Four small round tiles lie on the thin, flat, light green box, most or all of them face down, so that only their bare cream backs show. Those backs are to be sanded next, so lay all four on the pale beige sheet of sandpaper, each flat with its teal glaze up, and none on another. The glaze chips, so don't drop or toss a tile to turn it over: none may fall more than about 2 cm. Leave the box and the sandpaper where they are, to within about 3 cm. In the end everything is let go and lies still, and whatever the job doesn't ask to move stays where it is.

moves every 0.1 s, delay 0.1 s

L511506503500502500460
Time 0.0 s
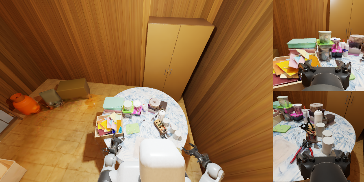C546 R630784338472559576593496537090e594766214 L461782369513525596599499487090e441765211

L522513507499504500460
L527519510499504500460
L527522511499503500469e489508517
L528524511499503500481e488508518
L519515507500503500491
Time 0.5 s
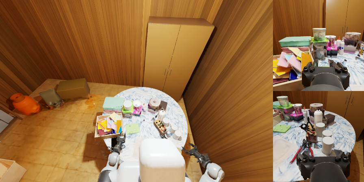C546 R630784338472559576593496537090e594766214 L474790373518526595598499481031e439768216

L517517507500502500500
L520522510499503500500
L521522510499503500500e493508518
L519522511500503500500e490507520
L521526512499504501500
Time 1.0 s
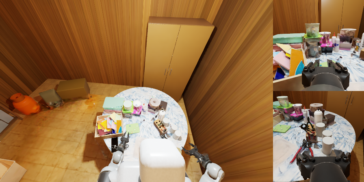C546 R630784338472559576593496537090e594766214 L482798377522526594597499477029e438771223

L514520508499503500500
L512516508499503500500
L514520509499504500500
L515522510499504500500e493506519
L512522509499504501500e491504518
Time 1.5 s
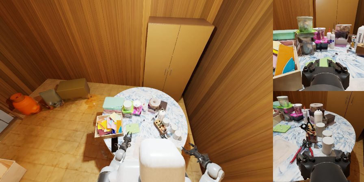C546 R630784338472559576593496537090e594766214 L491809382528527592596499471029e437775232

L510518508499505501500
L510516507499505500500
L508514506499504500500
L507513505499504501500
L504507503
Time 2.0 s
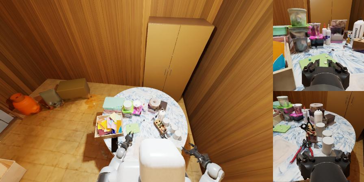C546 R630784338472559576593496537090e594766214 L495817385535529589593500463029e435777238

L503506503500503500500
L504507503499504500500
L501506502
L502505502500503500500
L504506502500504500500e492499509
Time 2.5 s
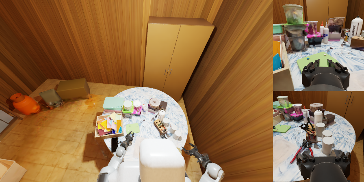C546 R630784338472559576593496537090e594766214 L497819386540529587591500458029e434777242

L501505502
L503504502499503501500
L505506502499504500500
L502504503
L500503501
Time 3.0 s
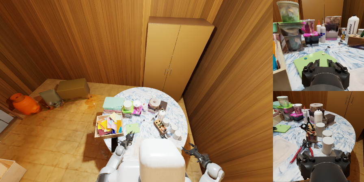C546 R630784338472559576593496537090e594766214 L498822387544530585589500454029e432777245

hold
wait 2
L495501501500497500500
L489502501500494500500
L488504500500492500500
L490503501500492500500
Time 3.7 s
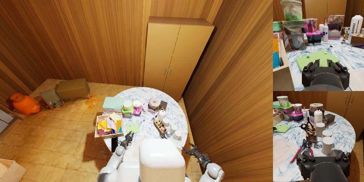C546 R630784338472559576593496537090e594766214 L494823388538531587592500460029e433777244

L496502500500495500500
L495502500500495500500
L493503500500493500500
L496502500500495500500
L497502500500495500500e501500500
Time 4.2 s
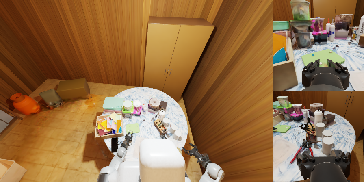C546 R630784338472559576593496537090e594766214 L492824389529530591595500470029e438778242

L494503500500493500500e502500500
L497504499499493500500
L497505500499492500500
L499504499500496500500
L501503498e498500501
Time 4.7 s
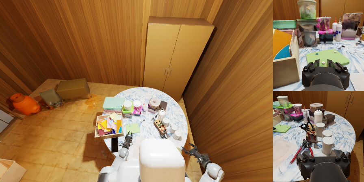C546 R630784338472559576593496537090e594766214 L490825389518530594598500481029e441779241

L499502499
hold
hold
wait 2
L500502501
L500504503
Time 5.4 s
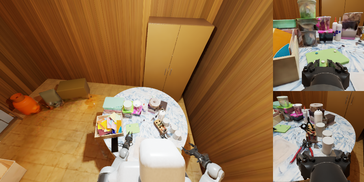C546 R630784338472559576593496537090e594766214 L489825389518530594598501481029e440779242

L500505503
L501505502
L502505502e491499508
L502505502e490499508
L501503501
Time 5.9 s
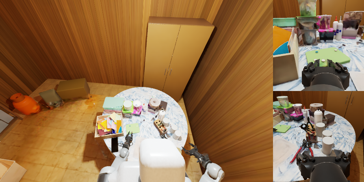C546 R630784338472559576593496537090e594766214 L489828390518530594598500481029e439779243

hold
hold
hold
L500501500500500500479
L500501501500500499479
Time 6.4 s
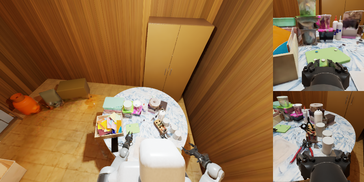C546 R630784338472559576593496537090e594766214 L490828390518530594598500481023e438779245

L500500501499499500486
hold
L500495500493500501500e491499506
L500491500487500502500e489499510
L502486499488503507504
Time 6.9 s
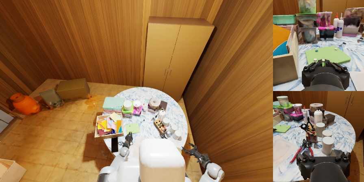C546 R630784338472559576593496537090e594766214 L489828390517538591598500482012e437779246

L505483498491506511500
L504486500496504508500
L503490503
L502498501
L501498501
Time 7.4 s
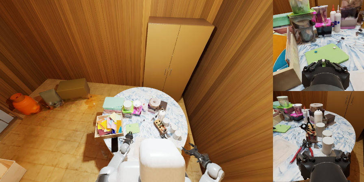C546 R630784338472559576593496537090e594766214 L490824390516550585597510477012e434779250

L501498500
L501498500
hold
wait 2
L500500500503512520500
L500500500506524540500
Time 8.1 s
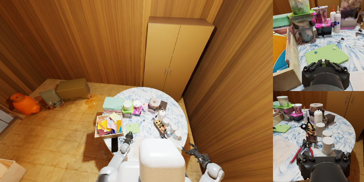C546 R630784338472559576593496537090e594766214 L490824389515550585593521471012e430777254

L501499501507529547500
L504499500507529547500
L503500500507528547500
L502501500507528547500
L500504499506528548500
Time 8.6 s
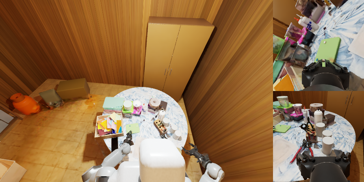C546 R630784338472559576593496537090e594766214 L491823390517549586524582448012e413768272

L498503499507530552500
L497501501508529551500
L499501500507528548500e486482528
L511502494504522531500e497496505
L519503487502515514500
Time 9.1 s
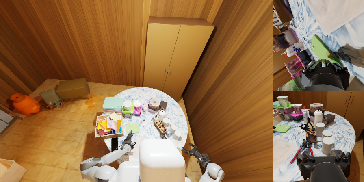C546 R630784338472559576593496537090e594766214 L493823389518549585435571473012e407761283

L528502483501512507500
L532502481500511505500e507508493
L533500483500510503500e509510490
L530502482500510503500
L530501483501510504500
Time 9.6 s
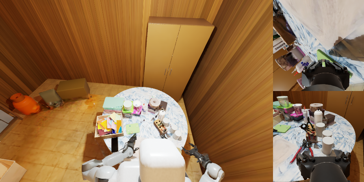C546 R630784338472559576593496537090e594766214 L508824380531550581424565489012e410764281

L532501482501510503500
L533501482502511504500e508506498
L532502483502513505500e507506499
L524503486501509504500
L523503487502510505500
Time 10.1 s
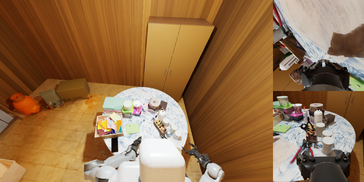C546 R630784338472559576593496537090e594766214 L523824371542550576419559506012e413766282

L528504485503513507500
L527505485504514508500
L525505486505514508500
L521505488506513508500
L519506489506513509500
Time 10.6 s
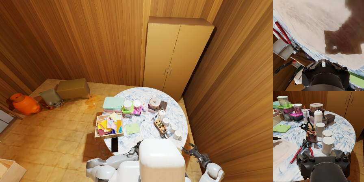C546 R630784338472559576593496537090e594766214 L536826363553549569417546531012e415766286

L516507491506512509500
L514506493506512509500
L512506494506512509500
L510505496507512509500
L504504498504507506500
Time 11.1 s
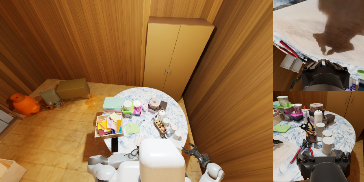C546 R630784338472559576593496537090e594766214 L544828358560550562421528554012e416765292

L503505498505506506500
L505505497507508507500
L504505497504507505500
L502505499504507506500
L502505499507509508500
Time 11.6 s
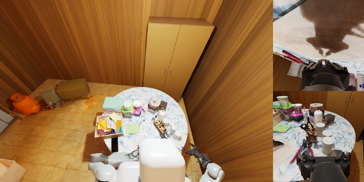C546 R630784338472559576593496537090e594766214 L546829357563550559426516566012e417763296

L501505499505506505500
L501505499505507505500
L502506499508510508500
L500505501505506506500
L498503501
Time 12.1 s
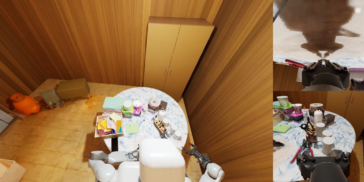C546 R630784338472559576593496537090e594766214 L547831356566550556435500576012e417761299

hold
hold
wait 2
L499500500500500500517
L499500500500500500517
L500496500500500500513
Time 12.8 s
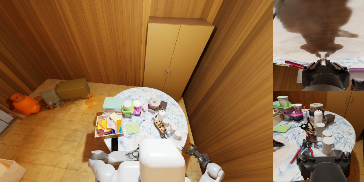C546 R630784338472559576593496537090e594766214 L547831356566550556435500576025e416761299

L500493500
L496481505495496495500
L492472511490491490500
L495478509479482479500
L500491502468475470500
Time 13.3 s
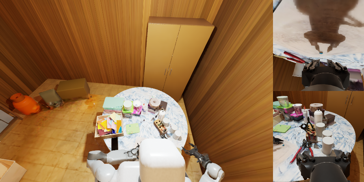C546 R630784338472559576593496537090e594766214 L545824358566550556429518568028e414760297

L501500498465473468500
L501498501466472468500
L500498501466472468500
L500498502466472468500
L500499502465472468500e519520460
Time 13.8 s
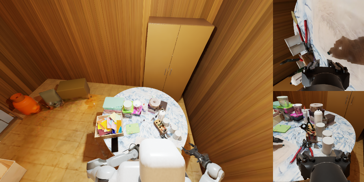C546 R630784338472559576593496537090e594766214 L546823358567550555447584488028e417769281

L499499501465471468500e522519457
L490498510477477477500
L484498518488485487500
L477499527493487492500
L476500529494488493500
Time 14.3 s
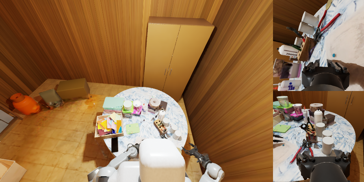C546 R630784338472559576593496537090e594766214 L541822365564548559491582443028e423775268

L478501524496491494500
L478500525496491494500
L476502526495489493500
L478501525496490494500
L478503524496490493500
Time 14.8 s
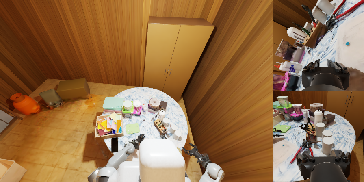C546 R630784338472559576593496537090e594766214 L532821377560546565509577437028e425776267

L476502527495488491500
L482503519496492494500
L483503517496492493500
L481503521495489489500
L479504523494487488500
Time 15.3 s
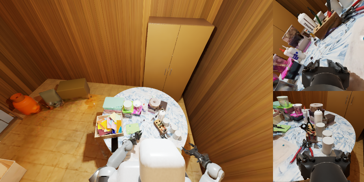C546 R630784338472559576593496537090e594766214 L522820390554543572534568435028e429778266

L480505520494488488500
L483505518494488488500
L484506516494489487500
L487506513494489486500
L486507511495489487500
